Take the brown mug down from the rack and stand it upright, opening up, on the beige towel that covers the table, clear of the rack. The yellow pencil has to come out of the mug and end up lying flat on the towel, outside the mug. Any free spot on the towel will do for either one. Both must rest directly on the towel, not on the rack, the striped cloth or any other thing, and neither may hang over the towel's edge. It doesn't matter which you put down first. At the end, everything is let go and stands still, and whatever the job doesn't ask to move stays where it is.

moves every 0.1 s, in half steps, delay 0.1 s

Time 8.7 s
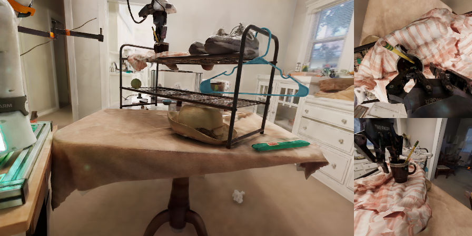C514 R472468513503600494455506589040e412412413

R500502496507500500500
R500502496507500500500
R500502496505500501500
R498502489
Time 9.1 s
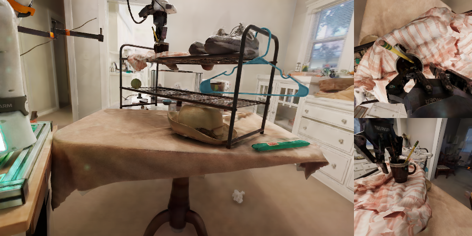C514 R473467514503600497455504589040e412411412

R497504488
R496506490
R497508495
R497506499
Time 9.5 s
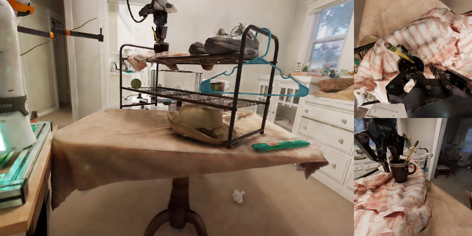C514 R472467513503600497455503589040e412410411

R499504503
hold
R500498504
R500498504
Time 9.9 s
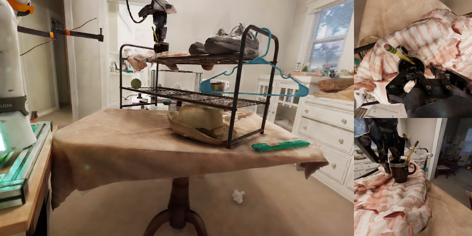C514 R472468512503600497455504589040e411410411

R500498504
R500498504
R502498503
R500498504
R500498504
R500500504
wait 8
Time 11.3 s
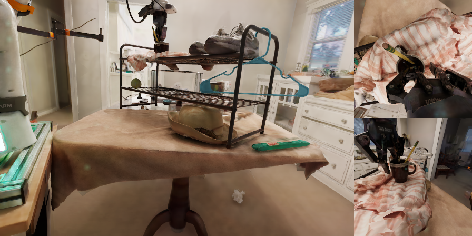C514 R472468513502600497455503589040e411410411

hold
hold
hold
R501498497500500500460
R500498496500500500460
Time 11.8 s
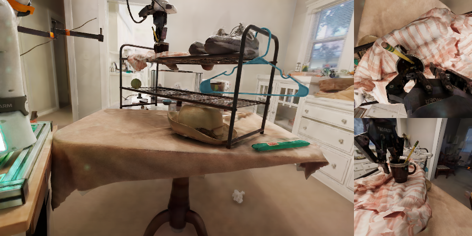C514 R472468513502600498455503589038e412410411

R500498496500500500462
R500500496500500500471
R500500496500500500481
R500498496500500500490
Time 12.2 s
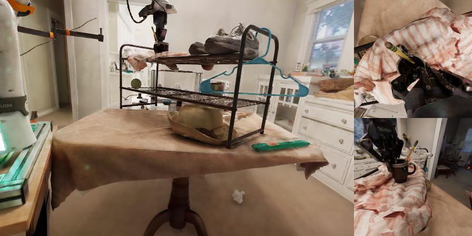C514 R472468513502600498455503589007e412410411

R498498497500500500493
R498498497500500500493
R498498497500500500493
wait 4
R496468493
R492438491
R471428476500496500493
R449426466500490500493
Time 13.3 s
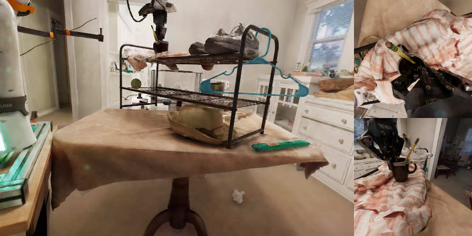C514 R472464512502600497455504589007e410409410

R431434456500486500493
R444458462500488500493
R439476453499484498493
R435492444500478500493
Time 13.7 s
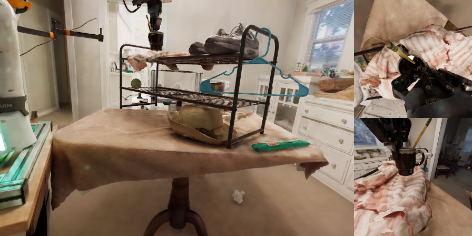C514 R463455507502600497449503586007e404403405

R426498437500474500493
R445500452503478498493
R444498450504476495493
R440498448504472495493
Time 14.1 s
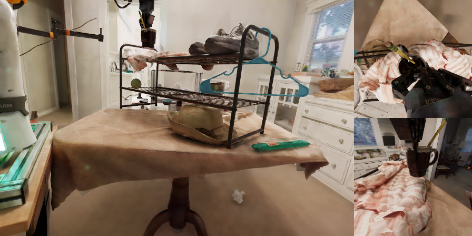C514 R453455500501600496439504579007e397398397

R430500442505468497493
R447498455505476497493
R446496453506474494493
R445496452506470494493
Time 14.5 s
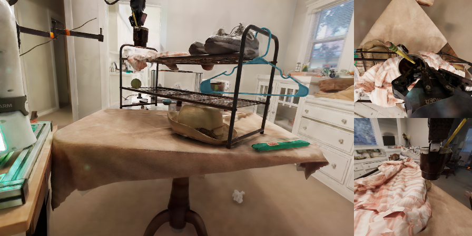C514 R444455492501600496429504570007e387394389

R441498449507468496493
R434504446507464496493
R432510443509462495493
R438514449507464493493
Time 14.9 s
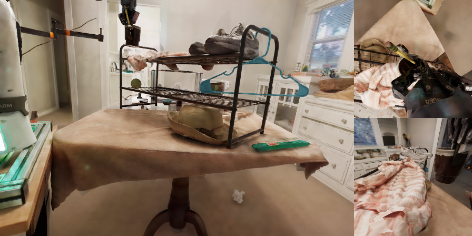C514 R434457484500600496418503557007e378392381

R442528451507462493493
R447542455507460493493
R456544463509464495493
R464554468509462495493
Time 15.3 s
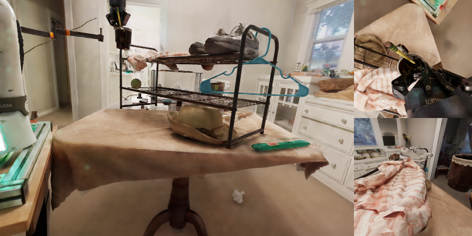C514 R425463476502600496409503541007e369392372

R468562470510460496493
R475554478510464496493
R479562480508462498493
R482566485509460495493
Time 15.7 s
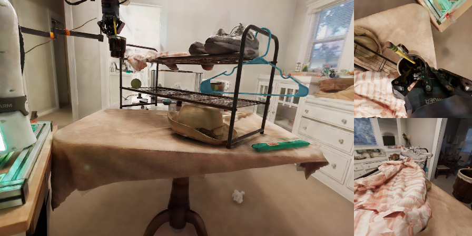C514 R420473471502600497403502524007e364393366

R485558491509464495493
R486564492509464495493
R489568493508462498493
R491564496508462498493
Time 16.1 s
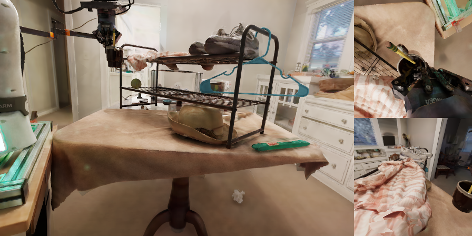C514 R417486466502600498400502504007e363393363

R495570499508462498493
R497574502510462496493
R498578504510462496493
R497584507508464498493
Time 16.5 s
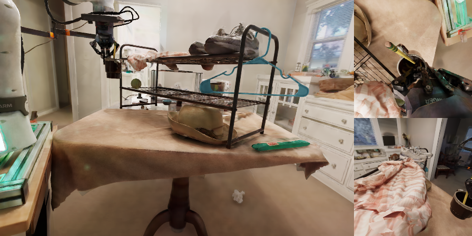C514 R417498464502600499401502488007e364393363

R499586510506466499493
R502588515506468499493
R504564521506474499493
R505566523506482499493
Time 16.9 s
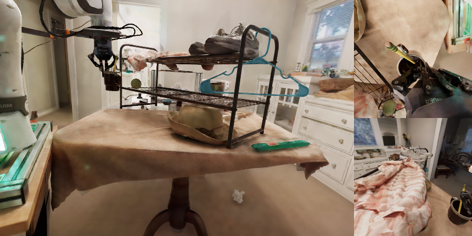C514 R416511461502600500403502474007e366392365

R504568526506488499493
R504580526505492497493
R504564526505494497493
R503568528505494497493
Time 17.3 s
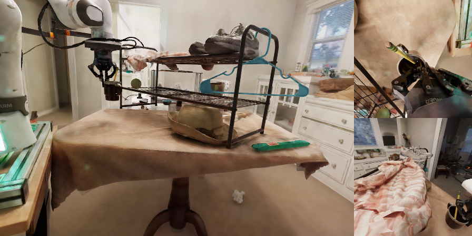C514 R416522460501600501404501471007e371392371

R504566530504494495493
R504564530504496495493
R503560528504496495493
R503546528
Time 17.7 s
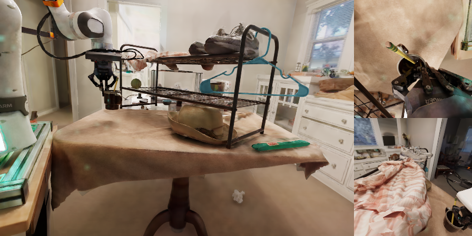C514 R415532460501600501405501470007e376392378

R506538529504498495493
R508530528504500495493
R508524528504500495493
R508520528504500495493
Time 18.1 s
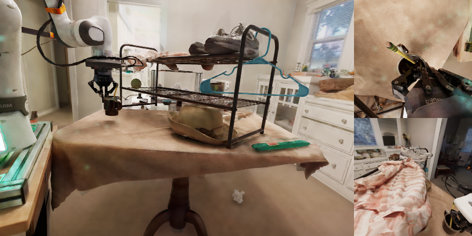C514 R415538461501600501405501469007e380392383

R508518528504500495493
R508518528504500495493
R508518528505500497493
R506516529507500496493
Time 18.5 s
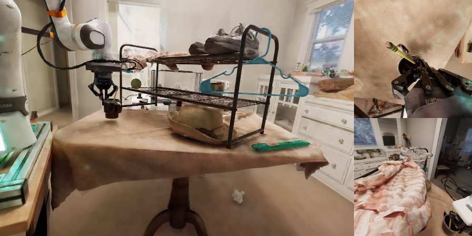C514 R415541460501600500405501469007e383393385

R506510529507500496493
R507504526505500497493
R507498526504498495493
R507496526504498495493
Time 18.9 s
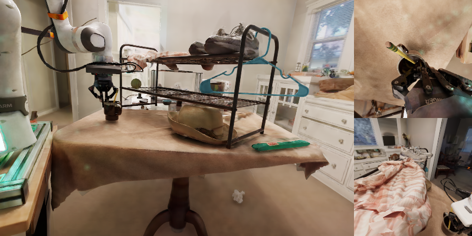C514 R415543461501600501405501470007e384393387

R507496526506498494493
R507496526505500497493
R506496525
R504498518
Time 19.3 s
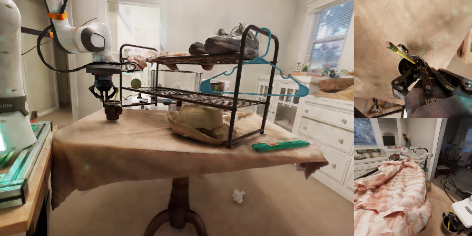C514 R415542462502600502405503469007e384393387

R504500514
R502500508
hold
hold
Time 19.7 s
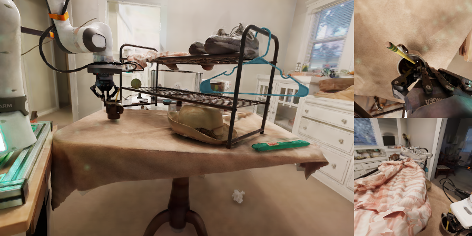C514 R416542464503600503405503469007e385393388

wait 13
R499504498
R499508498
R499512498
R499516498
R499518498
R499522498
R500524500
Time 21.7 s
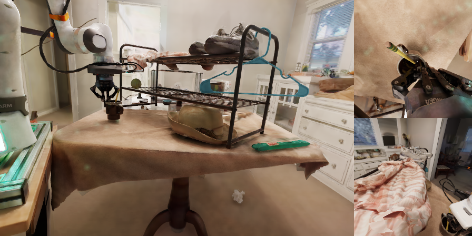C514 R416543464502600502405503469007e386394389

R502524499
R503526501
R503524501
R503524501
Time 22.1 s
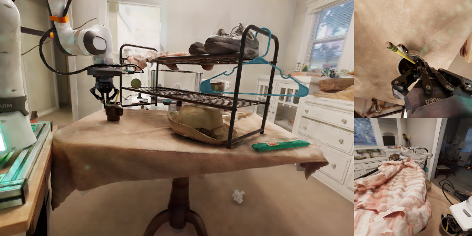C514 R415545464502600502405503469007e387394390

R503524501
R504526500
R500500500
R500500500500500500493
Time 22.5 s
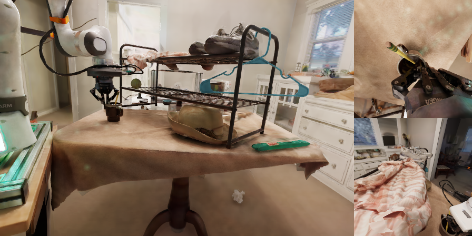C514 R415546464503600502405504469007e387394391

hold
hold
R500500500500500500533
R500500500500500500533
R500498500500500500532
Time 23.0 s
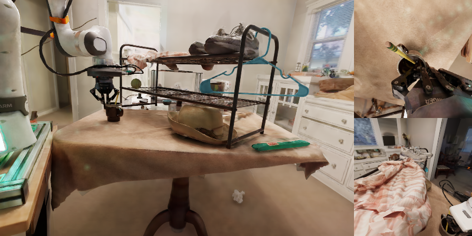C514 R415545464503600503405504469017e387394391

R499498498500500500523
R498476497492498498515
R498454497486496497506
R500438493473492491500
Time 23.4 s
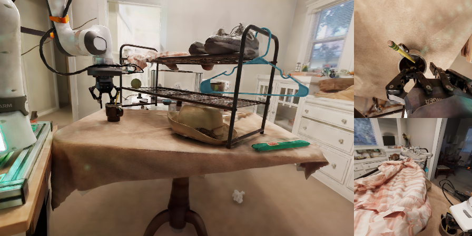C514 R416544464504600501405504468040e386394390

R503428493463488485500
R510432494455486480500
R516440495451486478500
R527454495450486479500
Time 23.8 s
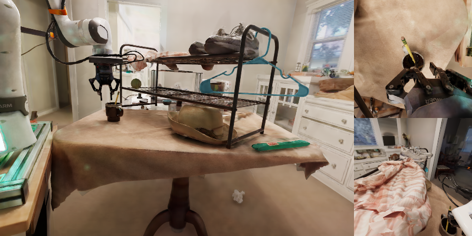C514 R417533463513598483408505460040e382393387

R535466495450486479500
R541480498449486482500
R545490501449486482500
R547506497450488484500
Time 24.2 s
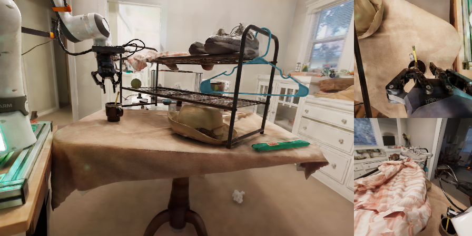C514 R423525460526589462413505451040e385394392

R545518493453488484500
R534524494462492488500
R524532493471496492500
R515534493482498494500
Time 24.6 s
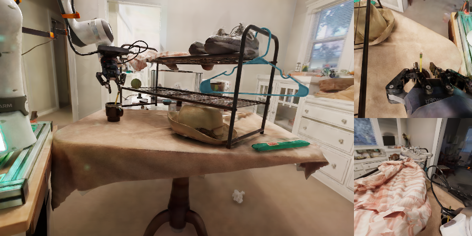C514 R429526458534578448416501446040e390397400

R512532493488498496500
R511528491492500498500
R510524489493500497500
R510524489493500497500
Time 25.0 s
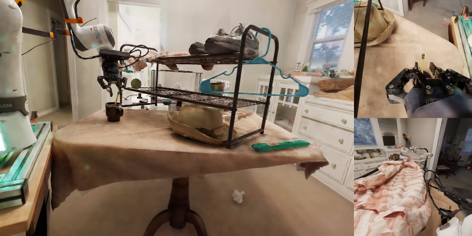C514 R431529457535576446416500446040e393399403

R509526488493500497500
R505526490495500499500
R504524491
R502520492
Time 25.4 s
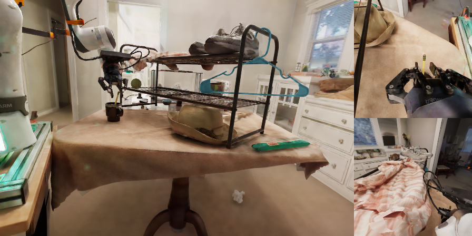C514 R432530456536576445416500446040e394400404

R501518495
R500516496
R500514496
R499512498
